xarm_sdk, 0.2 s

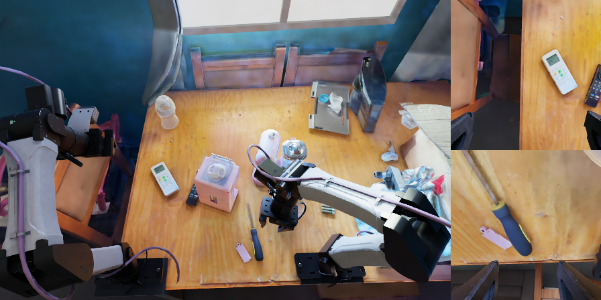R 103 -132 98, -24 20 -95, -27 -95 -13, 47. L 272 347 302, 43 -1 -90, 3 -100 2, 90. Camera -120 -10 861, 55 1 -83, -3 -100 -3
right.set_servo_cartesian([103.3, -131.9, 97.8, -172.4, 16.5, -13.9])
right.set_gripper_position(446)
left.set_servo_cartesian([272.1, 347.2, 302.5, 178.6, -25.7, 2.4])
left.set_gripper_position(850)

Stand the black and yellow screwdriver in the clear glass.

right.set_servo_cartesian([116.6, -94.9, 69.9, -177.8, -2.3, 1.3])
right.set_gripper_position(432)
left.set_servo_cartesian([272.1, 347.2, 302.6, 178.6, -25.8, 2.4])
